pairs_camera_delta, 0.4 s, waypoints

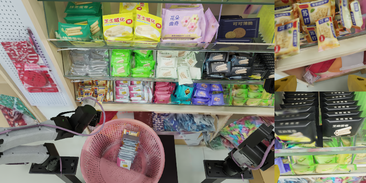R 593 -37 829, 3 -35 94, 100 4 -2, 94. L -221 93 978, 13 -31 94, 97 23 -6, 55. Camera 954, 0 -59 -81

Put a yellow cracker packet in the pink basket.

L: position x=+18 y=-10 z=+3 rotation rx=+5.8 ry=+1.2 rz=-8.0 grip=-1
